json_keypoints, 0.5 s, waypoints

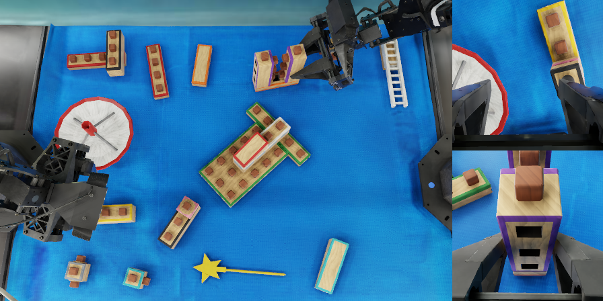R 240 -125 51, -18 84 -51, 98 21 -2, 31. L -39 244 129, 14 -26 -96, -95 26 -20, 55. Camera -174 -5 791, 30 2 -95, 2 -100 -2
{"right": {"points": [262.3, -226.2, 112.0, 215.1, -130.5, 51.4, 265.1, -120.0, 50.6]}, "left": {"points": [-55.8, 274.7, 244.1, -74.8, 253.4, 121.7, -4.2, 234.4, 136.8]}}

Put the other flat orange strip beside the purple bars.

{"right": {"points": [262.1, -226.3, 112.1, 230.1, -127.4, 51.3, 249.6, -123.3, 51.0]}, "left": {"points": [-3.5, 178.0, 246.0, 10.6, 175.0, 121.1, 57.8, 124.1, 150.4]}}
